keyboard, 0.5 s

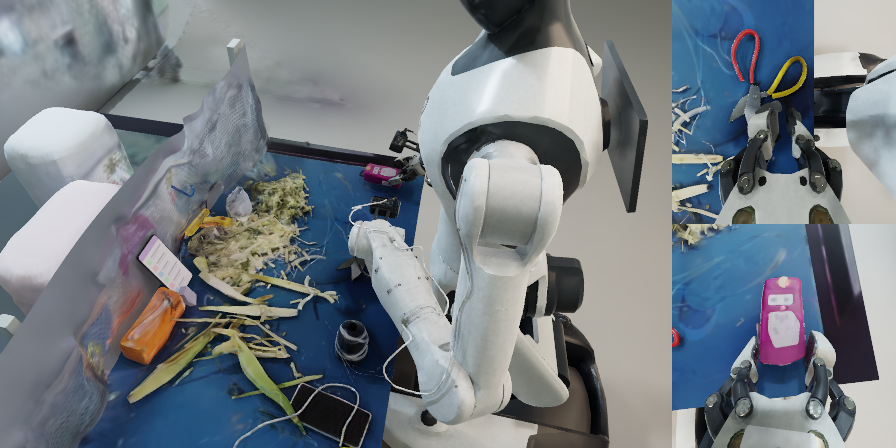R 179 917 1053, -71 65 26, 35 0 94, 64. L 122 881 716, 17 81 57, 96 -1 -27, 7. Camera 968, 0 73 68, 100 0 0

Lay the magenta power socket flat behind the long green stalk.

R> a45 r41 s63 q22 x21 L> a52 r29 s15 i5 l1 z30
